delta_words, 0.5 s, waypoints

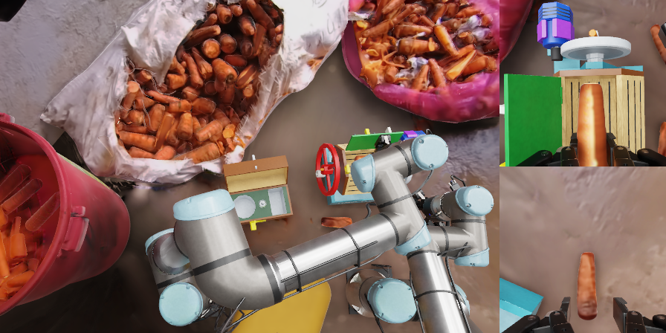R 557 1150 123, 0 100 -1, 48 -1 -88, 50. L 386 1012 268, -1 98 19, 7 19 -98, 32. Camera 1256, 1 97 24, 100 -1 0

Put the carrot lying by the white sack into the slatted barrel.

R up 1 away 1 tipaway 0 close 1 L right 2 down 16 away 2 tipaway 0 close 32
